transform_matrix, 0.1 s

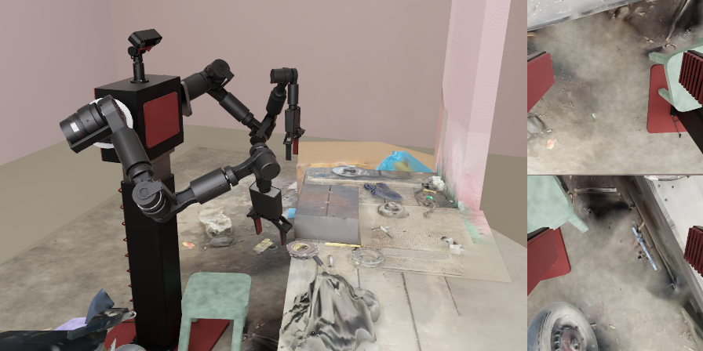R 510 -190 95, -2 36 -93, 96 -24 -12, 86. L 379 455 159, 1 -3 -100, -2 -100 3, 86. Camera 1024 -1678 888, -32 88 -34, 94 34 0
right matrix: 0.265 0.964 -0.022 0.510 0.900 -0.239 0.363 -0.190 0.345 -0.116 -0.931 0.095; gripper: 0.086
left matrix: 1.000 -0.015 0.012 0.379 -0.015 -0.999 -0.032 0.455 0.013 0.032 -0.999 0.159; gripper: 0.086

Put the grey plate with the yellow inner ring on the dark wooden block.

right matrix: 0.058 0.998 -0.038 0.513 0.906 -0.037 0.422 -0.144 0.420 -0.059 -0.906 0.081
left matrix: 1.000 -0.013 0.012 0.379 -0.013 -0.999 -0.033 0.455 0.013 0.032 -0.999 0.159
